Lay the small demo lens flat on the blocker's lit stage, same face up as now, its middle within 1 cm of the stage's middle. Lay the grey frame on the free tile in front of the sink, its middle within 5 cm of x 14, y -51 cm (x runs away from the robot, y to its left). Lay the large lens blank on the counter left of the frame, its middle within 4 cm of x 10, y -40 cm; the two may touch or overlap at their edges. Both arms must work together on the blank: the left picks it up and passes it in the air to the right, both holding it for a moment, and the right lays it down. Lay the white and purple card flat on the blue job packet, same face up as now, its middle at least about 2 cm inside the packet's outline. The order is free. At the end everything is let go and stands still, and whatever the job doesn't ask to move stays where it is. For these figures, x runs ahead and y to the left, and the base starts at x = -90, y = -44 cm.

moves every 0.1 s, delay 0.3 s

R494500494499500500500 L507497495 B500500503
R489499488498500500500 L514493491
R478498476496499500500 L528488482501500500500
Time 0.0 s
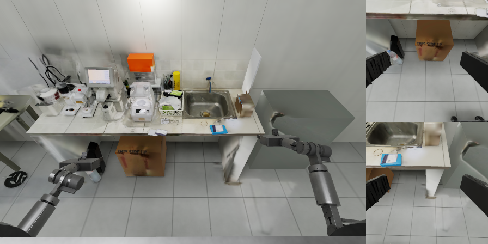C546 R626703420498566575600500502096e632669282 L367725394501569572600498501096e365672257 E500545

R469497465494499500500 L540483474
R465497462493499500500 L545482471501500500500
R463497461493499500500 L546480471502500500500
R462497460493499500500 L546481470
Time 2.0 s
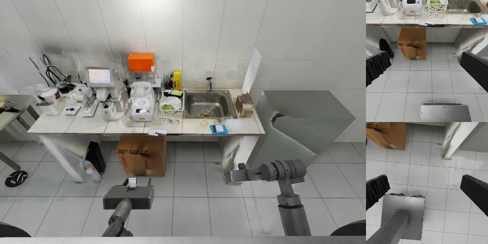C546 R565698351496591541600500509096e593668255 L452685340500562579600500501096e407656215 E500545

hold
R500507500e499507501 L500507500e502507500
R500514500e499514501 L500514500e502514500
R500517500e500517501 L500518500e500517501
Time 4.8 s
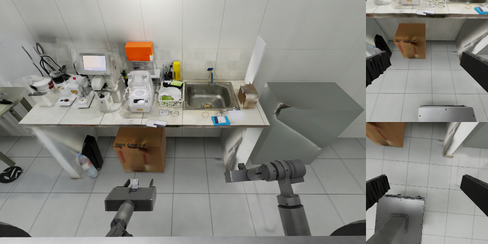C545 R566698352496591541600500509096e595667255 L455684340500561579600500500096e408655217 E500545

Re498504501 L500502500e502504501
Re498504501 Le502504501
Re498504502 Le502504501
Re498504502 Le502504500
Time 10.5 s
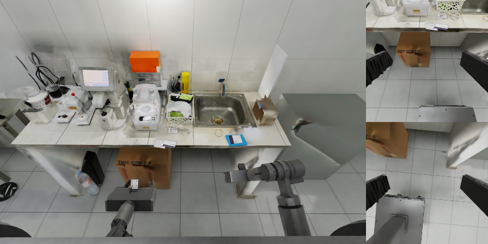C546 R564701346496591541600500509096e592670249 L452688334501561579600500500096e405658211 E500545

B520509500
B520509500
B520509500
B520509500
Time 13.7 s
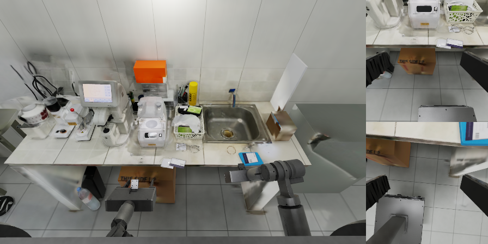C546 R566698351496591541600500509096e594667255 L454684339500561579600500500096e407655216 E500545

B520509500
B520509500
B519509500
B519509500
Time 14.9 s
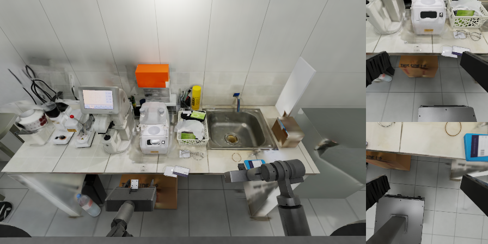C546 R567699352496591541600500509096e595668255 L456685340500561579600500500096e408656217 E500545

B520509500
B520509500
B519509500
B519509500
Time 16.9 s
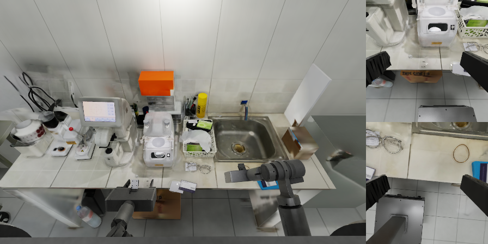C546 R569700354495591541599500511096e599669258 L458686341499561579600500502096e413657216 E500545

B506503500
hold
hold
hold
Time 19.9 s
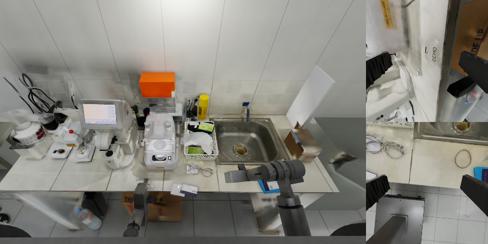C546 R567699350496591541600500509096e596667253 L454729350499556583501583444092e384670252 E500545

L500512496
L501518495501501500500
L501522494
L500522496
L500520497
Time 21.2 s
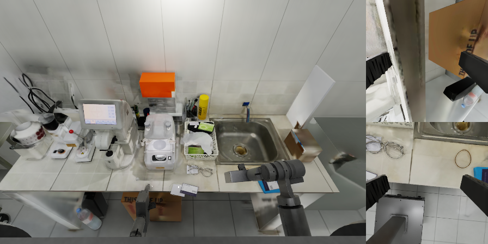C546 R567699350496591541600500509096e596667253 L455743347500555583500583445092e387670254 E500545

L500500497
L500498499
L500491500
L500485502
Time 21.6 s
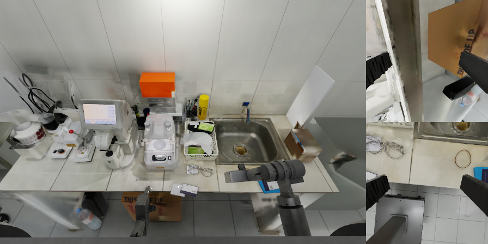C546 R567699350496591541600500509096e596667253 L455743344500555583500583445092e386670252 E500545

L499481504503500500484
L500479506506500500484
L500486505507500500475
L500491504508500499478
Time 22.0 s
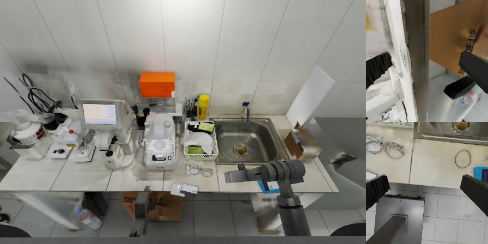C546 R567699350496591541600500509096e596667253 L455738345500555584500584445087e385670251 E500545

L500496502505500500494
hold
hold
hold
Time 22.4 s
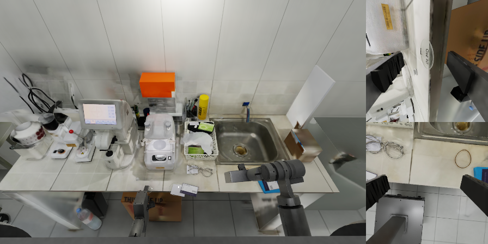C546 R567699350496591541600500509096e596667253 L454732347500546589500589454058e384670252 E500545

hold
L500499501505500499494
L501499502509501499494
L501500502512501500491
L500499502515500500492
L501499502510500500500
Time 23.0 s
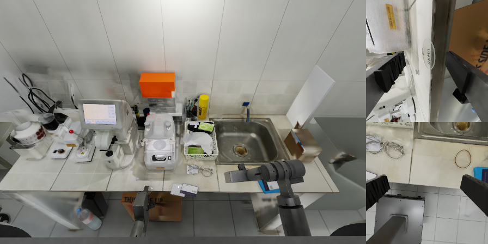C546 R567699350496591541600500509096e596667253 L455732347500540591501591460054e385670253 E500545

L502500501504500500500
L501500500501500500460
L500500500500500500460
L499501500500500501486
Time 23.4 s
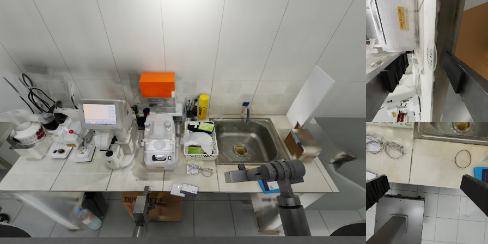C546 R567699350496591541600500509096e596667253 L455731348500525597501597475047e389670256 E500545

hold
hold
hold
hold
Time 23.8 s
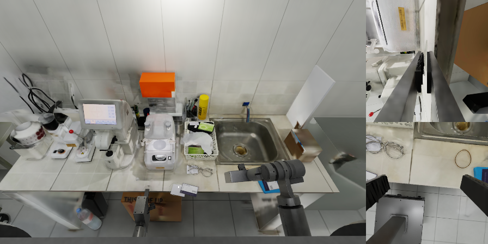C546 R567699350496591541600500509096e596667253 L455731348500524597500597476004e389670256 E500545

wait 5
L500497500
L500495500
L501489502
L502482503
L503475507
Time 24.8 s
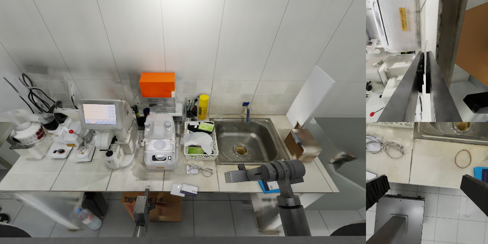C546 R567699350496591541600500509096e596667253 L455730348500524597500597476003e389670256 E500545

L505469512
L507464516
L509461519
L510463523
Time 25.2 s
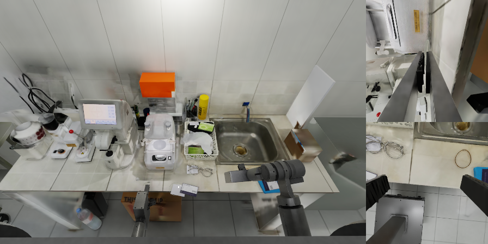C546 R567699350496591541600500509096e596667253 L456721350500524597500597476003e386670256 E500545

L511465525
L511469529
L512472533
L512477535499500499500
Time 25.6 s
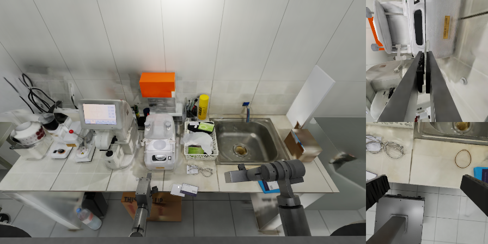C546 R567699350496591541600500509096e596667253 L460704359500524597500597476003e386670259 E500545

L511482537498500499500
L509488536494500500500
L507493534491500500500
L505498533488499499500
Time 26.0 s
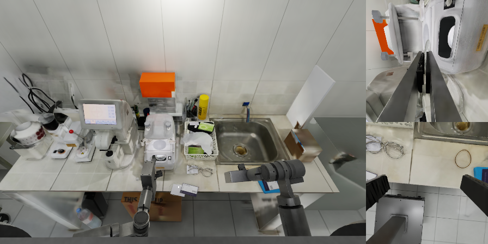C546 R567699350496591541600500509096e596667253 L465694374501526597500597474003e392669266 E500545

L504502532485499500500
L503501527487500500500
L502500523489500499500
L501500516493500500500
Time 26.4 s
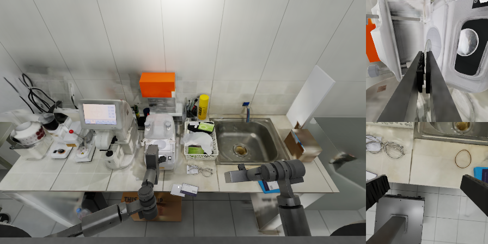C546 R567699350496591541600500509096e596667253 L468692388500542591500591458003e400666276 E500545

L502499510496500500500
L501501505
hold
hold
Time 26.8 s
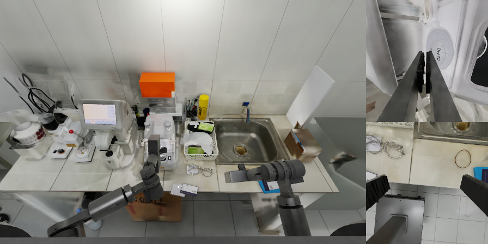C546 R567699350496591541600500509096e596667253 L469693397500555583500583445003e406663283 E500545

hold
R497502503500496500500 L500499495500500500505
R494504507499493500500 L500498490500500500505
R489507515499487499482 L500498480500500500507
R483510521499481499482 L500497471501500500507
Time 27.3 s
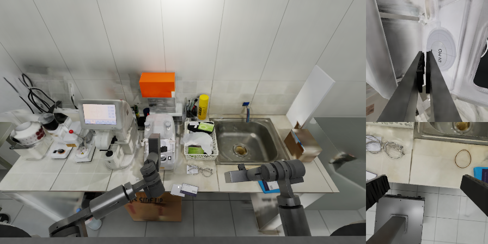C546 R567699350495591540599500511096e596668254 L469693397500556583500583444003e407663283 E500545

R482511523499478499480 L505498466500500500506
R481511525500477499484 L508499464e497504483
R481511526499477499480 L512500464499500499500e499503486
R481512525499477499483 L516502465498500499500
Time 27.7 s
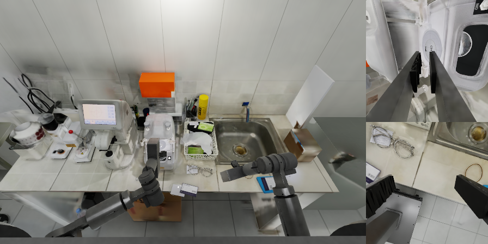C546 R560702357487592536594500534074e599668263 L469691387500555583500583445012e406665277 E500545

R481511526499478499480 L513507472490501498513
R481511525499477499484 L509512479484501497513
R480511525499477499480 L507515486480501496517
R481511525499478499483 L506517490477502496514e511493524
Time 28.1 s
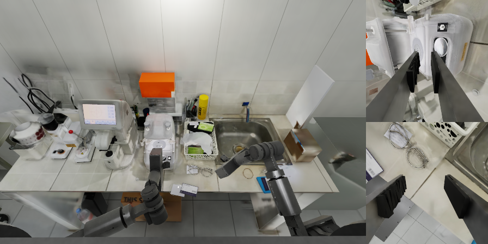C546 R551708367476593528575500566045e602667279 L474692372500560580501580440020e407665271 E500545

R482512525500479499484 L505515492477501496517e508492532
R483513524500480499487 L504514495477501496515
R488516519499487500495 L505515493476501496518
R494519515499493500500 L505515492477501496514
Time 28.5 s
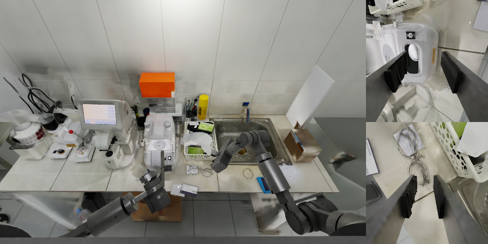C546 R542714378469594516547500588017e602662296 L477700365506583556503556417048e413663275 E500545

R498516509500497499500 L505514493478501496516e501488536
R500511505 L504514493478501496513e497487539
R500506502 L500509499486501498507
L501505499492500498505
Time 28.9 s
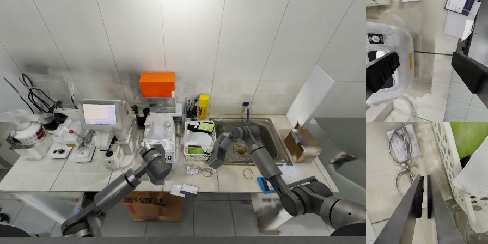C546 R538721385468594510531500595005e600657306 L479707361513597521504521402077e419657286 E500545

L501503499496500499500
Le497499506
Le496500504
hold
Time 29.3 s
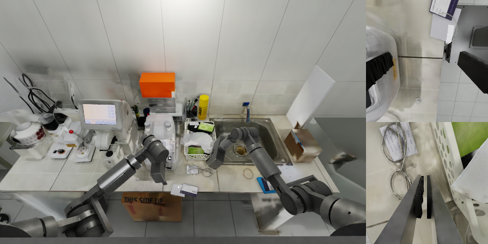C546 R538723386468594510531500595005e600656307 L480711359516599502504501400089e418654297 E500545

hold
hold
hold
hold
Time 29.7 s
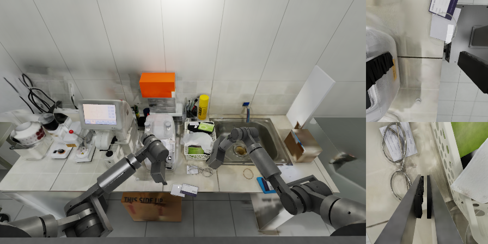C546 R538723386468594510531500595005e600656307 L480711359516599501503501400089e417653298 E500545

R500505499
R501510499500499501500
R501515498
R501518499
R500515499
R500512499
R499507495
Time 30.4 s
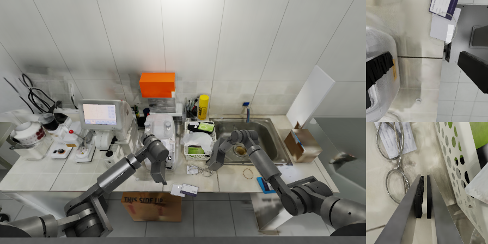C546 R538728386467594510530500595005e600657306 L480711359516599501503501400089e417653298 E500545

R497502491
R496501488
R496501486
R496501486
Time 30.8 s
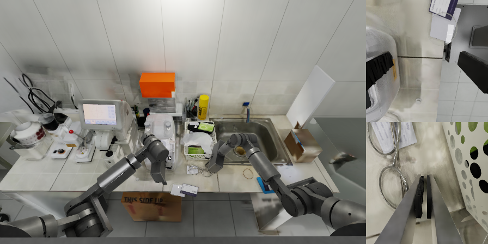C546 R538732385467594510530500595005e600657305 L480711359516599501503501400089e417653298 E500545

R496501487
R498497492
R500492497
R500485500
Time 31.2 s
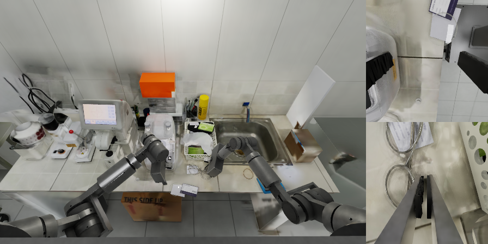C546 R536732379467594510530500595005e600659301 L480711359516599501503501400089e417653298 E500545

R501479502499501501500
R501483500495504507506
R501489497491507512506
R503494495487509515511
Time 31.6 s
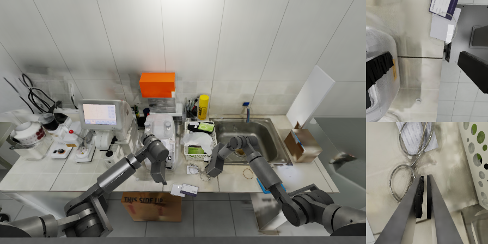C546 R536727377467594509530501595005e600660300 L480711359516599501503501400089e417653298 E500545

R503496494486510517510
R503496494486510517511
R503496494485510517510
R503497496489508513507
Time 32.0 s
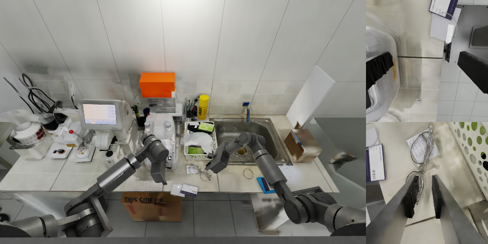C546 R536722376449586500538523590019e603660301 L480711359516599501503501400089e417653298 E500545

R502498497492505509505
R501499498496503505500
hold
hold
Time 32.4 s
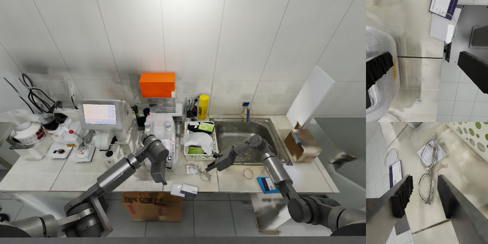C546 R536720374431572492541548578033e606660301 L480711359516599501503501400089e417653298 E500545

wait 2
R499506499
R498512499500502500500
R497516498500503500495
R496519497500503500495
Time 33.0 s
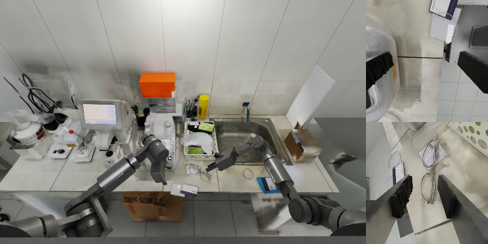C546 R537720373429570492541550576034e606661300 L480711359516599501503501400089e417653298 E500545

R497516497
R499512497
R500507499
R500504499
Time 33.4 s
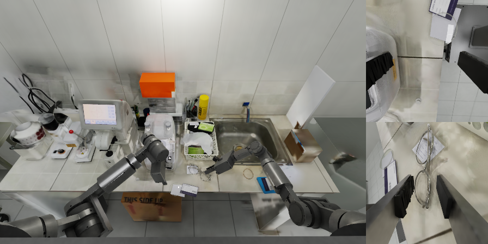C546 R535727373429570495544550574030e606661298 L480711359516599501503501400089e417653298 E500545

R500502500
hold
hold
hold
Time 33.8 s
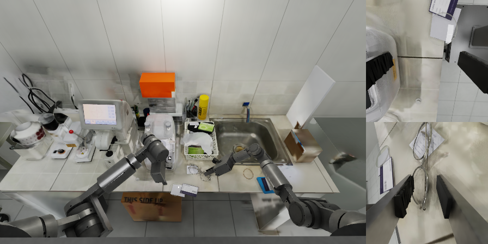C546 R535730372429570495544550574030e606661298 L480711359516599501503501400089e417653298 E500545

R500500500500500500495
R500500500500500500495
R500501500500500500491
R500501500500500500491
R500500500500500500491
R500500500500500500491
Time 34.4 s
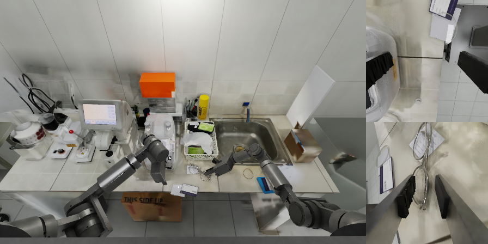C546 R535730372428570495544550574023e606661298 L480711359516599501503501400089e417653298 E500545

R500500500500500500493
R500501500500500500494
R500501500500500500495
R500500500500500500495
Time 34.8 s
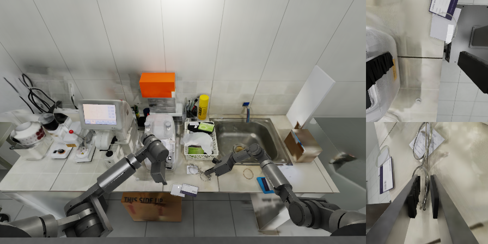C546 R535730372428570495544550574013e606661298 L480711359516599501503501400089e417653298 E500545

R500500500500500500505
hold
hold
hold
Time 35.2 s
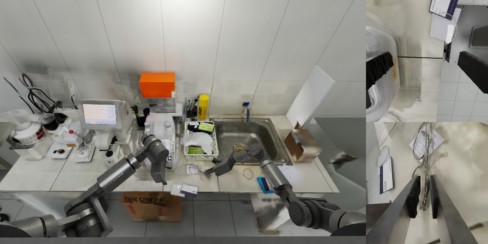C546 R535730372428570495544550574013e606661298 L480711359516599501503501400089e417653298 E500545

R501499500
R502497499
R506492499
R510488499 Le493500507
R517486498 Le491500508
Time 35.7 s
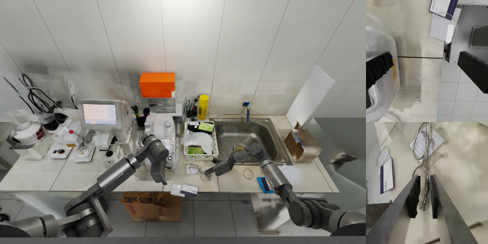C546 R535729372428570495544550574013e606661298 L480711359516599501503501400089e417653298 E500545

R523484497 L498500501
R530487497500502499500
R534491496500503499500
R537495495500505500500
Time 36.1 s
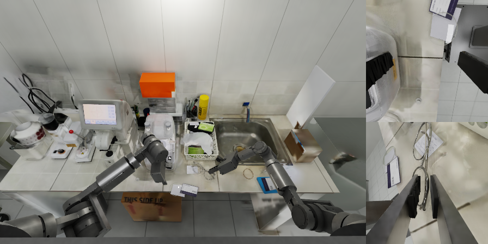C546 R541723371428570495544550574013e609663295 L480711359516599501503501400089e416653299 E500545

R539498495500507500500 L501501500e492499509
R540500494500508500500 L505504497e494499507
R540501495500508500500 L507507495
R537504495499506499500 L516512488
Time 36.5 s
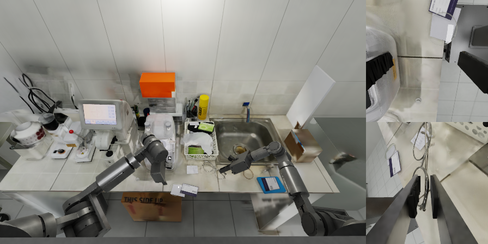C546 R556719370429570500549550572013e617666290 L480711359516599501503501400089e415653299 E500545

R535506495499505499500 L521516485
R529511496500504500500 L522518485e507497500
R524515496 L521519485499500500500e506496502
R516515497 L513519490
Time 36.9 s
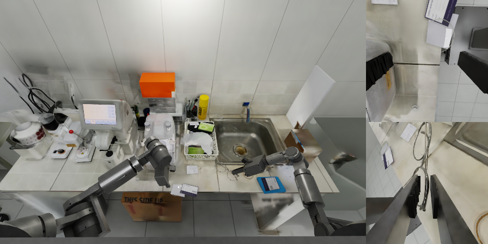C546 R573720368429570507556550566013e625668282 L485715356516599502503501400089e416653299 E500545

R510515498 L509518493
R505511499 L504513496
R502508500 L500509499
R501505500 L500505499e494498510
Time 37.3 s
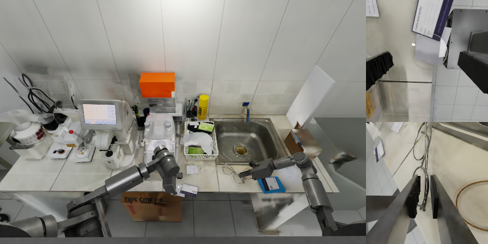C546 R582726366429570509558550564013e629669280 L493723351516599501503501400089e419652298 E500545

R500502500 L500502499e493498511
L498501501
hold
hold
